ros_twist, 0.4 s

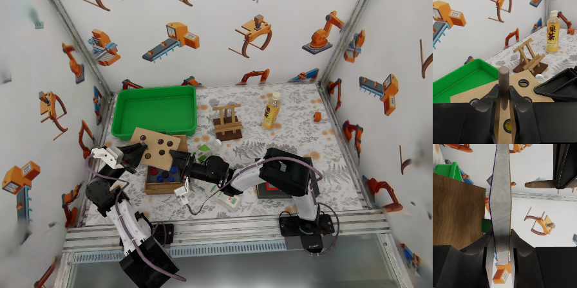R 238 186 193, 30 95 8, -17 -3 98, 17. L 228 268 285, 73 -66 17, -63 -75 -18, 11. Camera -193 27 950, 52 -1 -85, -5 -100 -2

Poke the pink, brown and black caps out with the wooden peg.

right_twist: {linear: {x: -0.009, y: -0.026, z: -0.009}, angular: {x: -0.01, y: 0.01, z: -0.01}}
right_gripper: {position: 0.000}
left_twist: {linear: {x: 0.013, y: 0.027, z: -0.018}, angular: {x: -0.08, y: 0.10, z: 0.04}}
left_gripper: {position: 0.004}
